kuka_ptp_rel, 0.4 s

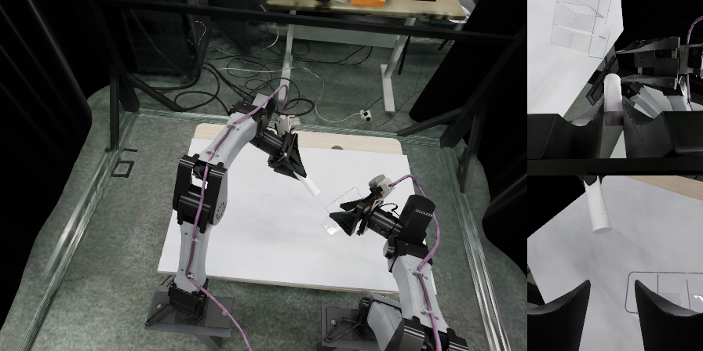R joints -14 54 23 4 -65 -7, 256 -140 158, 60 78 -19, 73 -63 -28, 51. L joints -17 119 108 -67 60 -11, 335 -30 202, -16 -86 -49, -13 -47 87, 19. Camera -156 45 911, 56 3 -83, 8 -100 2

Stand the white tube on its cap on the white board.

R: PTP_REL {A1 -5.20, A2 -1.01, A3 12.88, A4 -29.23, A5 4.86, A6 -11.48}
R: GRIP(51.9)
L: PTP_REL {A1 -2.72, A2 -1.59, A3 0.00, A4 0.47, A5 -14.69, A6 1.74}
L: GRIP(3.5)
